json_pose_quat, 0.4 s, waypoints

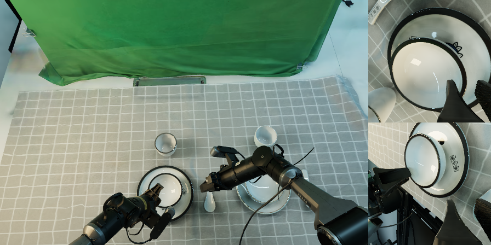R 232 -15 103, -16 68 -72, 18 -70 -69, 28. L 188 154 73, 25 -20 -95, -72 61 -32, 29. Camera 30 37 971, 44 2 -90, 1 -100 -2
{"right": {"position": [0.232, -0.015, 0.103], "rotation": [0.372, -0.920, -0.113, 0.042], "gripper": 0.028}, "left": {"position": [0.188, 0.154, 0.073], "rotation": [0.072, -0.415, 0.896, -0.144], "gripper": 0.029}}

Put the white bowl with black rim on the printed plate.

{"right": {"position": [0.233, -0.014, 0.104], "gripper": 0.029}, "left": {"position": [0.164, 0.172, 0.140], "rotation": [0.095, -0.414, 0.882, -0.205], "gripper": 0.030}}
